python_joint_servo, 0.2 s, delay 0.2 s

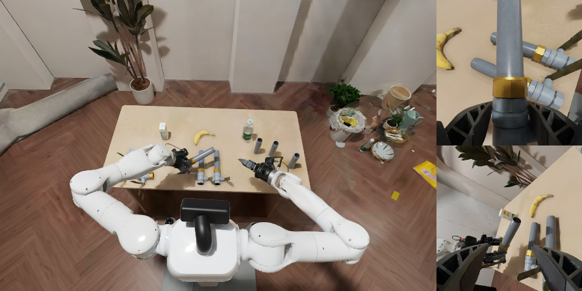R joints -49 -5 21 -114 127 13 18, 421 -147 222, 57 78 -25, 24 -45 -86, 53. L joints 2 -30 21 -102 -67 31 -17, 457 137 111, 30 -48 -82, -86 -51 -2, 40. Camera -153 -35 1273, 54 1 -84, 6 -100 2
right.servo_j([-0.849, -0.096, 0.359, -1.986, 2.219, 0.231, 0.314])
right.gripper.move(0.053)
left.servo_j([0.026, -0.516, 0.370, -1.779, -1.167, 0.534, -0.304])
left.gripper.move(0.040)

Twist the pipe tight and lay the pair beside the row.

right.servo_j([-0.884, -0.074, 0.333, -1.907, 1.980, 0.046, 0.468])
right.gripper.move(0.052)
left.servo_j([0.113, -0.511, 0.302, -1.876, -1.498, 0.650, 0.111])
left.gripper.move(0.022)
